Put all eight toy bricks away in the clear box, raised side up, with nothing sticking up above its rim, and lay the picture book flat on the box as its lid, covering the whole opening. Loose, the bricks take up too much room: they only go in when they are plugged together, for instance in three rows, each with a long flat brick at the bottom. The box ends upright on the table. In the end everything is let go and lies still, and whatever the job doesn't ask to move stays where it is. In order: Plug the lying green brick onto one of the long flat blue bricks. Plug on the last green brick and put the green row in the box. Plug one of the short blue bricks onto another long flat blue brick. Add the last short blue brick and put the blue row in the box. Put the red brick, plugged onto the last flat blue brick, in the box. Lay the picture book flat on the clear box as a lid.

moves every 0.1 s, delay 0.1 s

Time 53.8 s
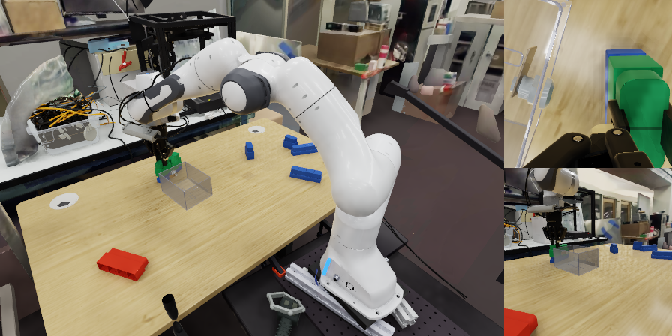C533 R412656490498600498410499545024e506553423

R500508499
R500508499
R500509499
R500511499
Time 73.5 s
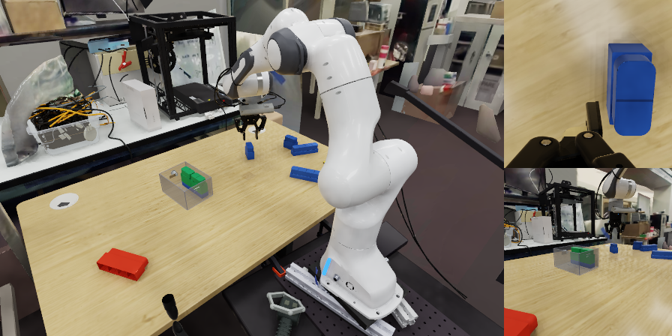C533 R499652537500600500402500478051e537535435

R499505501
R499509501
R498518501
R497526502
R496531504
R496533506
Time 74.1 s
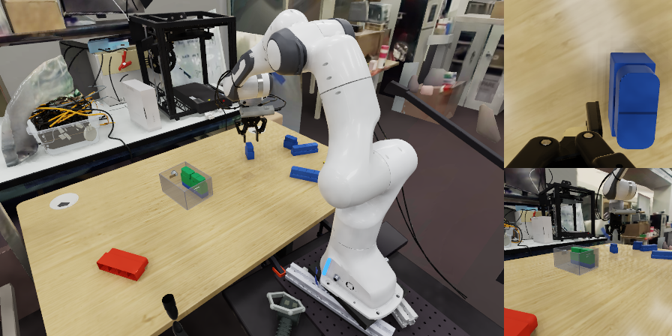C533 R499655535500600499402500478051e537536436

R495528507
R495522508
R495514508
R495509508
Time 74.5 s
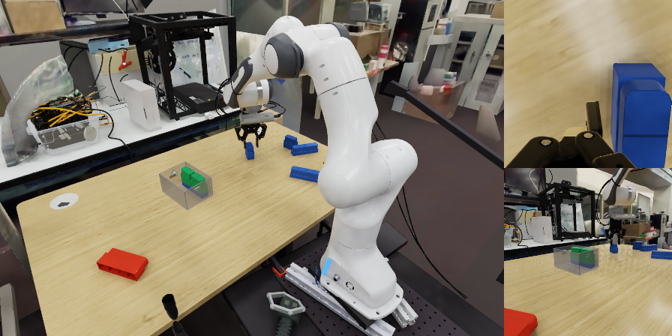C533 R499661535501600498402500478051e535538437

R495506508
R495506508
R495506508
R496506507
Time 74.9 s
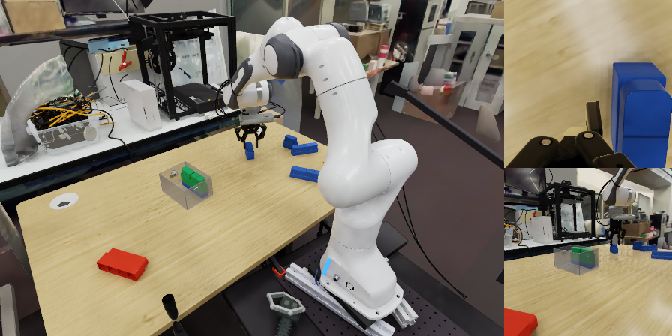C533 R499662535500600499402500478051e535539438

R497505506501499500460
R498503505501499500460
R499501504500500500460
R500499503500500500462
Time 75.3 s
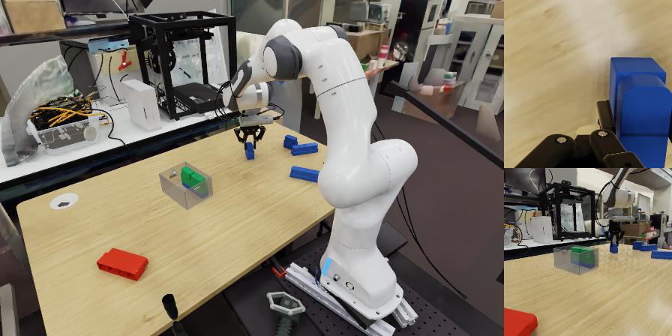C533 R498664536500600500403500477034e535540438

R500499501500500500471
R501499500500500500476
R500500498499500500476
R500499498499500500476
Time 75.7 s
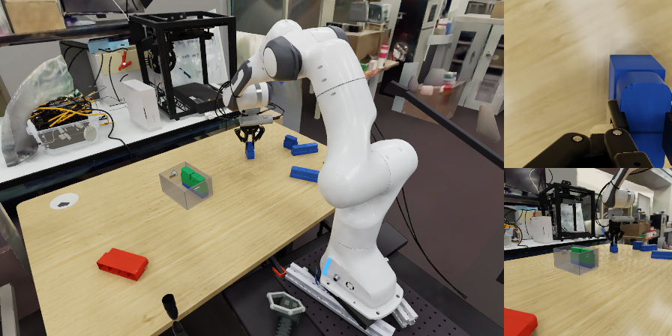C533 R498663537500600500403500477024e535540439

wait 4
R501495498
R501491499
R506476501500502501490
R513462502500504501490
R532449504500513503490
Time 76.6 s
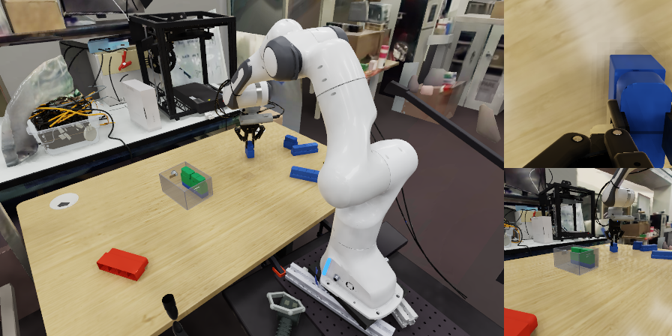C533 R498661538499600500402499478024e536539439

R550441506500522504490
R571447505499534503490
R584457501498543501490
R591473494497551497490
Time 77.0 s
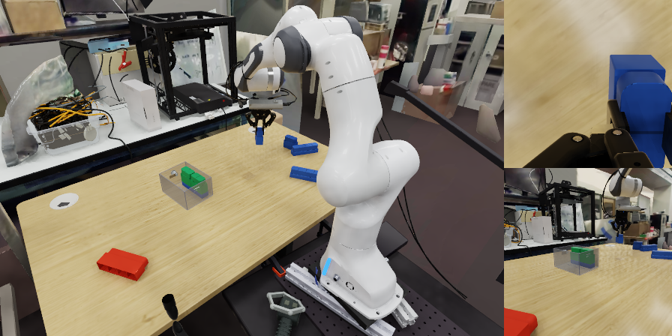C533 R512647543496600501400496498024e542534436

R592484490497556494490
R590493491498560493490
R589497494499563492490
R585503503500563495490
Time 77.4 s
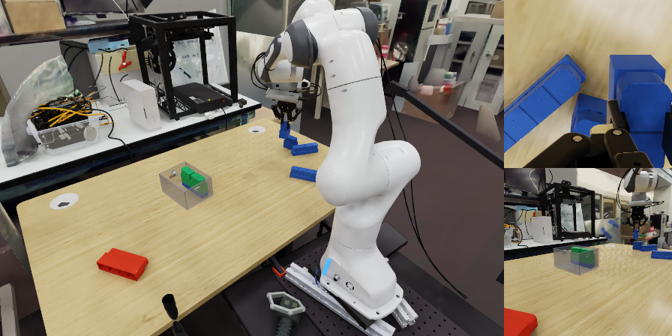C533 R541641545501600500413501550024e548530435

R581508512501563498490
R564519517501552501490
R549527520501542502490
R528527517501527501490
